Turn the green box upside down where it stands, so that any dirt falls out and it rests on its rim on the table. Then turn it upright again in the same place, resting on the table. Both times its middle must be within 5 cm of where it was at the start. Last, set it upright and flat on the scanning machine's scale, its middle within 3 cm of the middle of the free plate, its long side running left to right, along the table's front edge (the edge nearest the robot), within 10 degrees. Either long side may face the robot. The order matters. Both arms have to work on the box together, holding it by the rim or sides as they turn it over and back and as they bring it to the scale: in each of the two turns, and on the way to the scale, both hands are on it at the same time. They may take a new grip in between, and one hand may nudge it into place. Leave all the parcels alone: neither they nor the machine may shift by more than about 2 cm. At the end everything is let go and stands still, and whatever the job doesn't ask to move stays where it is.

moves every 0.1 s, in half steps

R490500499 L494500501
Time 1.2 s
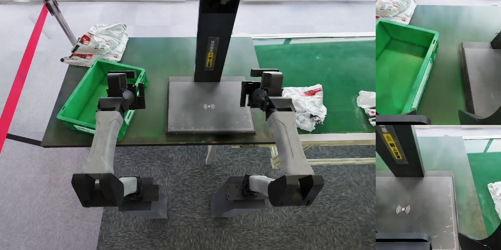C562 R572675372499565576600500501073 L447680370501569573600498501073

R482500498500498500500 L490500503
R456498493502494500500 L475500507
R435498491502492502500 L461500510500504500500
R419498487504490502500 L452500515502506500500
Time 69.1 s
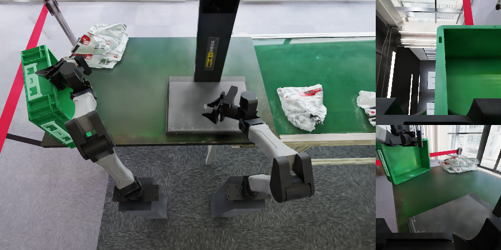C562 R525689369413520545546501589053 L353657388413501550501600500036

L492508501
L494510501
L496510500
L498510502496500498464
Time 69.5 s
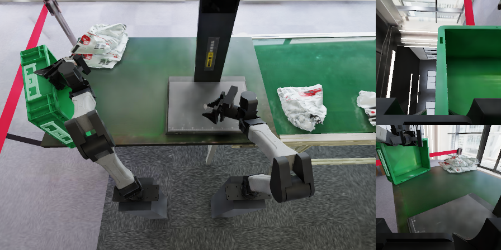C562 R525689369413520545547501589053 L352657389413502549502600500029

L500510500496500498464
L500504500498500500478
L504494498500500502485
L504494498500500502485
L504496498500500502485
R490502499 L508472497503500506490
R482504498 L511450495509500513490
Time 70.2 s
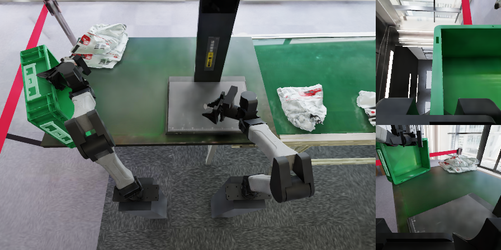C562 R525689369413520545547501589053 L351658388413503549503600499015

R468508497500496502500 L515420492516500520490
R454512495 L518390486521500526490
R445516492500494504500 L522362482529498533490
R460514496 L522362482529498533490
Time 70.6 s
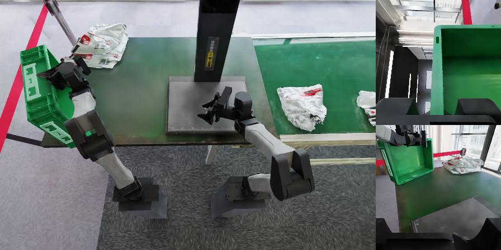C562 R518689368411520542543500590053 L351658388413503549503600499015

R452518495500498504500 L528332481529500533490
R468516499 L526334481529500533490
R474516495 L524334478529500533490
R492512499 L523336476531498533490
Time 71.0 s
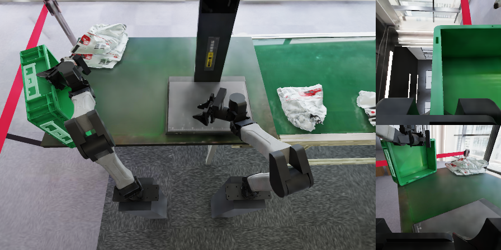C562 R514690367411518541542500591053 L351658389413504549503600498015

R496508500 L523336476531498533490
R494510497 L523336476531498533490
R494512497 L523338476531498533490
R494510495 L523344474533498534490
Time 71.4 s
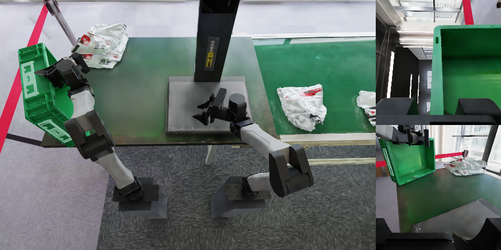C562 R514691367411518542542500591053 L351654389413502549501600498015

R496508498 L523358474531500529490
R472510495500496502500 L529348473531500525490
R447514492502492504500 L533334475532502523490
R453512491502492504505 L526358479530502519490
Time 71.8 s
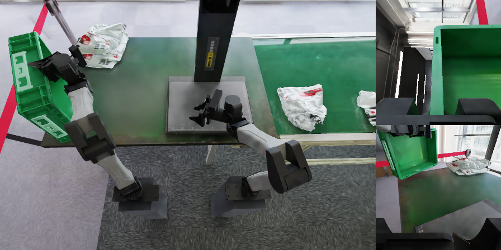C562 R510693367410518540541501591053 L353643389413495549495600501015

R447512492502494504505 L548392487525508515490
R440506498505494507500 L568434499515514508490
R424508496505492507500 L581464515510520503490
R416508493505490507500 L592490526506526501490
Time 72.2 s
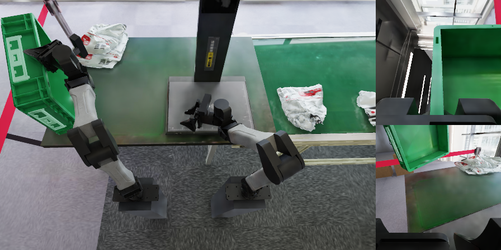C562 R498699363407518533534504594057 L363626388417485553489599511015

R417498501507492509500 L594506528504528500490
R417488509511494511500 L590520528504526500490
R440472518513498511500 L558522522504520500490
R436466519513498513500 L558522522504520500490
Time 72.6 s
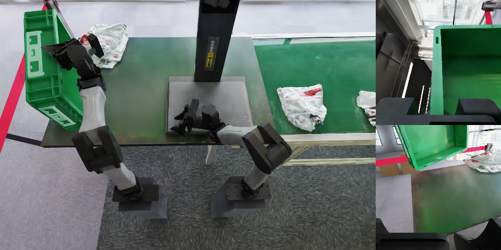C562 R487704360406518528529505596057 L377626392423486562491599511015

R428468516513496513500 L566516521506522501490
R410476513513492513500 L582510521506526501490
R433478509509494511500 L569504517510522501490
R434478511509494511500 L570500520510522501490
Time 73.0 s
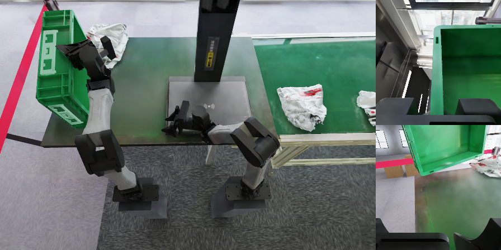C562 R476706359404514524524505597057 L388627395429487570492599510015

R430478513511494511500 L570504520510524501490
R412482511511492513500 L580510521508526499490
R431482505509494511500 L564512519508522499490
R431484505507494511500 L564522521508522499490
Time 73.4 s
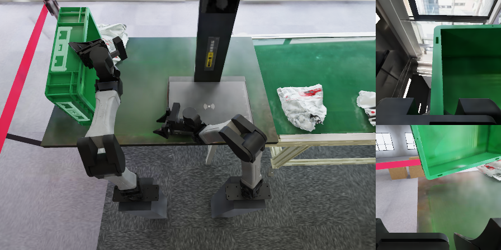C562 R466709357403512519520504598057 L399626398437487576493599511015

R427482508509494511500 L562534521508522499490
R409484508509492513500 L566544521508522499490
R403492502507490511505 L552550522510518499490
R405494500507488511505 L531548515516512500490
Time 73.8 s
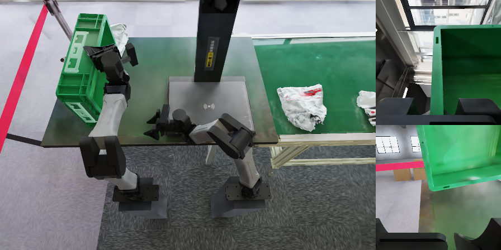C562 R453711356401508514515503599060 L408634400443491582494600507015

R407494502507490511500 L509542507520508498490
R407494500507490511500 L500542504520504498490
R408496498505490511500 L499546506518504498490
R422494500505492511500 L497542508516504498490
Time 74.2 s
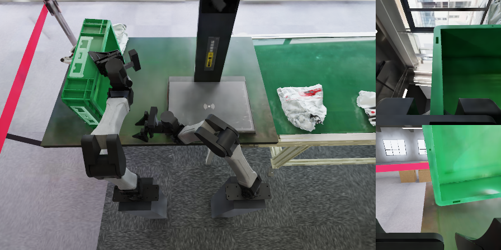C562 R441714355401505509509502600062 L409639400444490582494600508015

R437492503503494508500 L497560514507504495490
R453488505503496506500 L496572518499504494490
R459486508503496506500 L498584522495504491490
R465486506503496506500 L497590524493504489490
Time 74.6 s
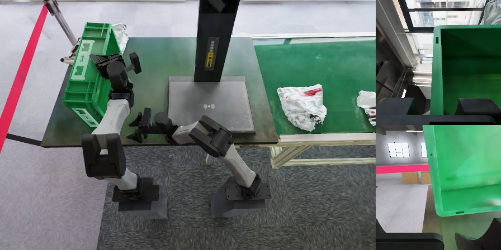C562 R433715354400502506506502600062 L409643400444492582494600506015

R469492505504496504500 L497590526491504489490
R476494503 L495594526489504491490
R477490504 L495596526487504491490
R479488504 L495598524485504490490
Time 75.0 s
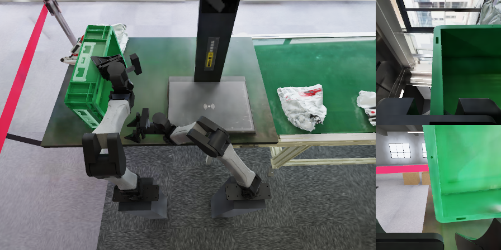C562 R430715354400501505505502600062 L409645400444494583496600505015

R479488504 L497598524485504490490
R481490506 L497598524485504490490
R481492506 L497596524485504490490
R483492506 L497594524485504492490
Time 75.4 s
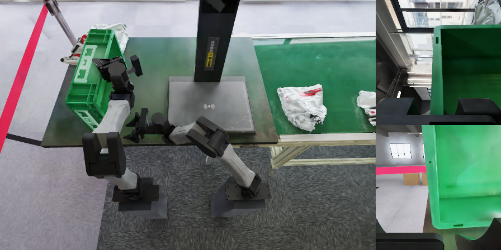C562 R429715354400501505505501600062 L409648401444498583498600501015

R485494506 L498588522487504493490
R487494505 L498584522489502493490
R487494507 L496580520491502493490
R487494507 L496578520493502493490
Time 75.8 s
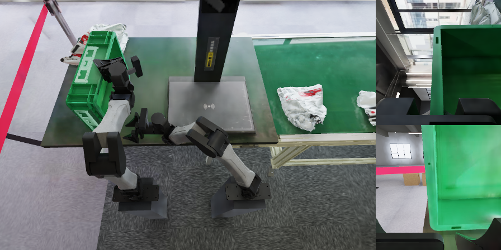C562 R429715354400500505505501600062 L409650401444500583498600499015

R487494507 L496576518493502493490
R491496505 L496574518493502493490
R496502502 L498566518495502493490
R500508500 L499540512
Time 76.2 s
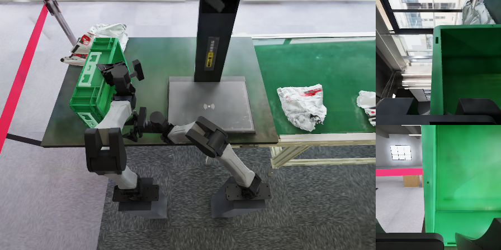C562 R427713355400499504504500600062 L409657402444504583500600495015

R500510498 L501514508
R500506498 L501514506
L501512506
L502512504
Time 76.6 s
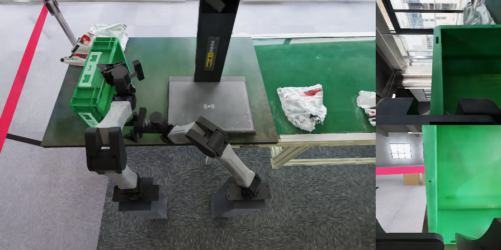C562 R427714354400501504504501600062 L409658403445503583500600497015

L502510504
L500510504
L500510504
L500510502
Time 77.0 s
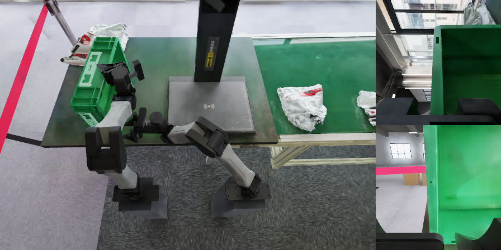C562 R427714354400501504504501600062 L409658403445503583501600497015

L502508502
L502508502
L502508502
L500508502
L500508502
L502508502
L500508502
L500508502
L502508502
R490492495500498502500 L502508502
R479488488 L502508502
R455486485 L500508502
R441496484 L500508500
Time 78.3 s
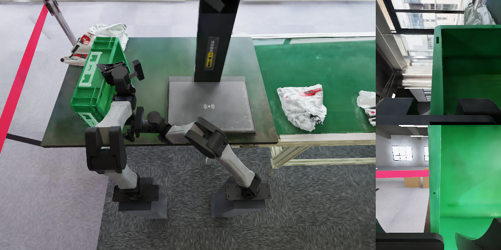C562 R424711354400498503503499600062 L409658403445502583501600498015

R445512488496500496500 L502506500
R456528495493500491500 L502506502
R469534505493502489500 L500506500
R475534507493504489500 L500506500
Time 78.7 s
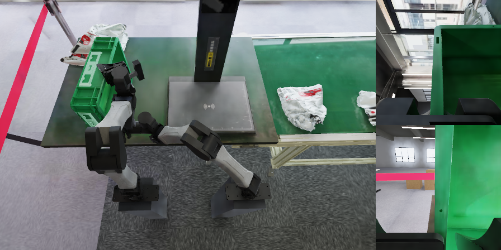C562 R415709352400496501501498600062 L409658403445502583501600498015

R483530506495504491500 L502506500
R484526500495502491500 L502506500
R484522498495502493500 L500506500
R484522500497502494500 L500506500
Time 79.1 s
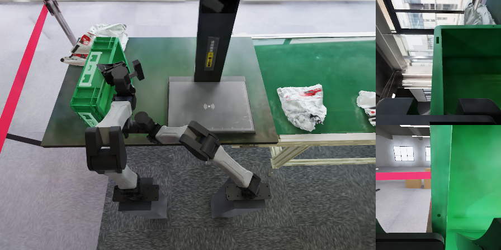C562 R411710352400497502502499600062 L409658403445502583501600498015

R488522501497502494500 L500506500
R488524501497502494500 L500506500
R486524501495502493500 L500506500
R490524501497502494500 L500506500
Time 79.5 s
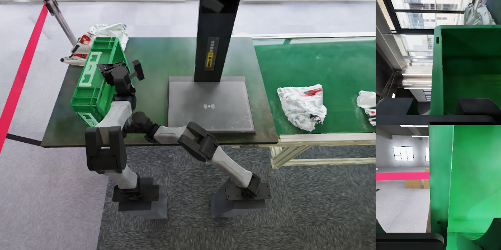C562 R409710352400498502502499600062 L409658403445502583501600498015

R494522501497502494500 L500506500
R500522500497502494500 L500506500
R500522502497502494500 L502506500
R500522502496502496500 L500506500
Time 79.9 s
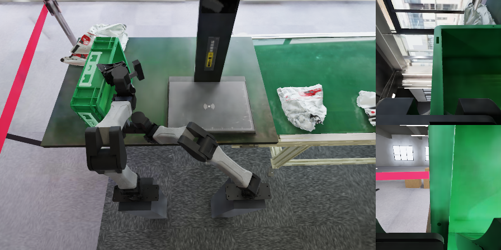C562 R409710352400498502502499600062 L409658403445502583501600498015

R500520502496502496500 L500506500
R500518500 L500506500
R500512500 L502506500
L500506500
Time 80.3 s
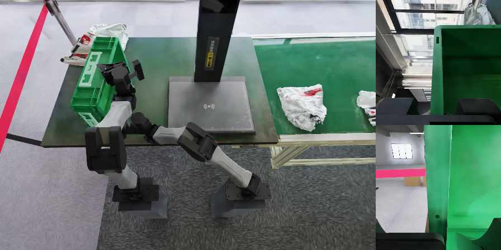C562 R409713352400500503503500600062 L409658403445502583501600498015

L500506500
L502506500
L500506500
L500506500
L500506500
R500498500500500500460 L500506500
R500498500500500500460 L500506500
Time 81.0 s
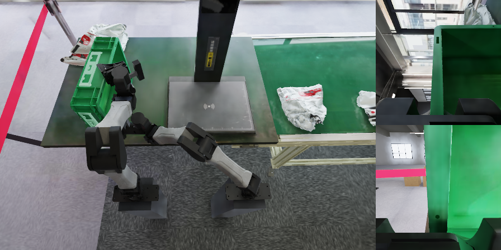C562 R409713352400500503503500600038 L409658403445502583501600498015

R500498500500500500460 L500506500
R500498500500500500472 L500506500
R500498496500498500484 L500504500
R500498496500498500485 L500504500
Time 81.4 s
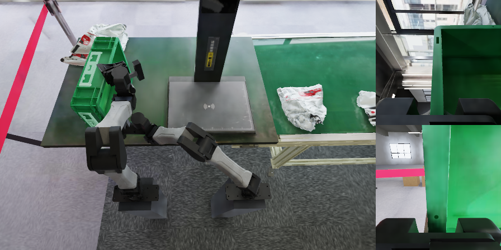C562 R409713353400501504504500600015 L409658403445502584501600498015

R500498498500498500485 L500504500
R496490498 L482492498501500494490
R490482497 L462480498501500486490
R486468499 L446456498506500483490
R484456498500500500490 L438434499508500481490
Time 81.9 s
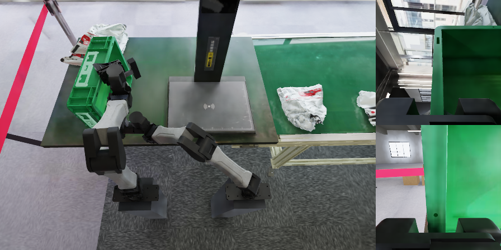C562 R408712353400502505505501600015 L405658403445505584506600498015

R484446498 L438414497512500481490
R488452497 L458416496513500489490
R492428497502498502490 L472374495520500498490
R496404500 L479330492526498503490
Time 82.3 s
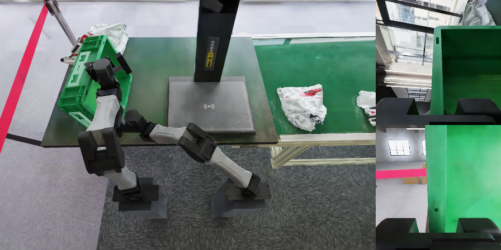C562 R405708353400505505505501600015 L396657404447515583520598496015

R498408502 L483330490527498507490
R502422500 L492336483533496512490
R506440501 L494348477535494514490
R508448501 L497354476537492514490
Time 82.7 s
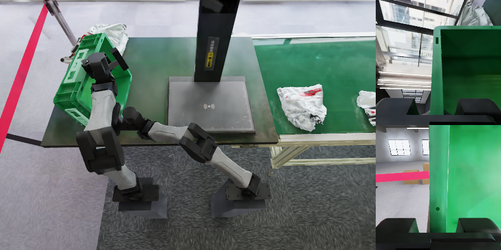C562 R404704352400505504505502600015 L394654405448519584523597493015

R508448501504498504490 L498352478537492516490
R508448503504500504490 L498350478537492516490
R506450503503500506490 L498354478537492516490
R506428501506498505490 L489316475543494511490
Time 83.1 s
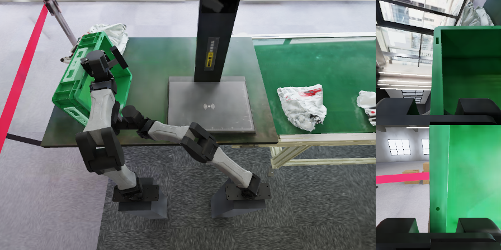C562 R405701352400505505505503600015 L395651405449518584523597493015

R504438500506498505490 L489328475543494511490
R502456500 L487348474541494510490
R504458498502498498490 L480338476546496505490
R515462494497500490490 L463358486541500488490
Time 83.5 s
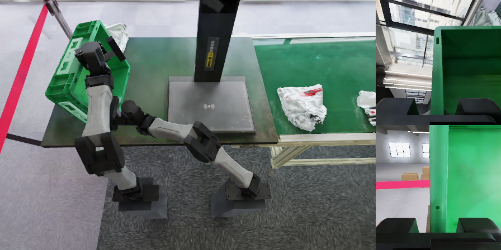C562 R405690353400501505505498600015 L395638403448513585523597498015

R525460491494500483490 L449362491543502474490
R535476490492502477490 L445402504538506462490
R539504490487502468490 L449452525529512457490
R541530490482504464490 L453500543523516452490
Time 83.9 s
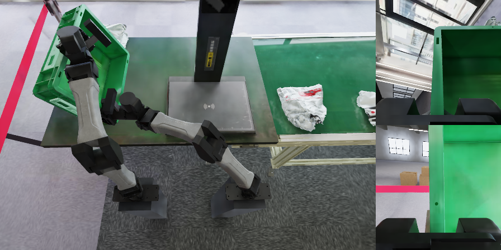C562 R409677353400503506505492600014 L390626399450516585538592505015

R543540491480504462490 L455524549519516450490
R543542491482504462490 L464532551519516450490
R545534491484504464490 L472528551521516450490
R543528493487504466490 L483526548523514450490
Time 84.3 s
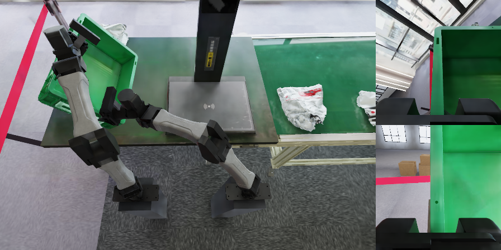C562 R414678351402518508507496600015 L385638401461534586564577498015

R545526493489504467490 L489532549524514448490
R545526493489502469490 L497542550522514446490
R545526495489502471490 L500554552518514444490
R545526495489502473490 L507566551516514441490
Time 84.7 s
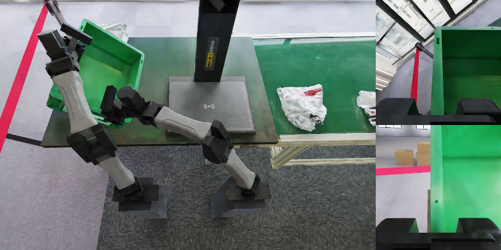C562 R420679351405530510509496600015 L385647403472542586579561495015

R543524494491502475490 L513574552515514439490
R535520494490502481490 L513554546515512449490
R527530493492500483490 L509566543515510455490
R523540492492500485490 L506584543513510457490
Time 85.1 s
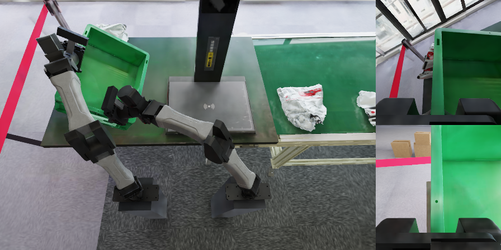C562 R423681352408537511510496599015 L387654404482546587588547493015

R521548492491500487490 L502598542511510457490
R513564495493500493490 L499596544512508465490
R506572497 L497592544515508471490
R502576500 L491588545516506480490
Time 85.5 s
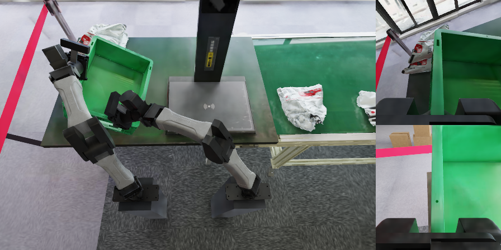C562 R426692351411544510511499599015 L389670404491552585594533490015

R498574500 L483582542518504484490
R496564502500498502490 L479572542521502488490
R494562501 L473570541521500490490
R490560503 L469574541521500490490
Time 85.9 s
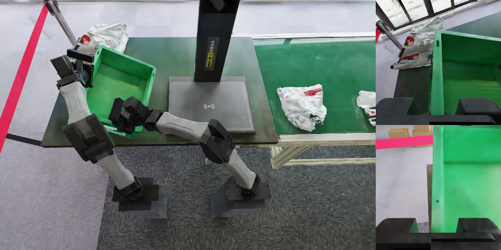C562 R427701350412546510511500599015 L390682405495554584595527488015

R481558504 L466576539519500490490
R473544507502498504537 L454586535514500485490
R467538507500498502537 L445598528504500480490
R469530507500498500533 L447588523502498480490
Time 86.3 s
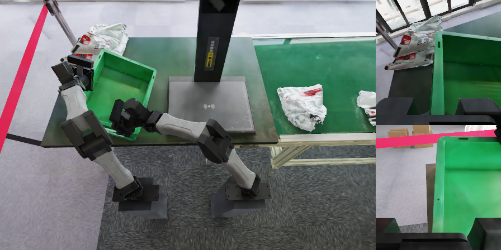C562 R425702351411544510511499599046 L386691408500551586596525486015

R465532508500500498512 L449596509495496473490
R467550505497500492500 L451602505491496471490
R476560499493500487500 L453606503489496467490
R487564495492500483500 L456610497488494461490
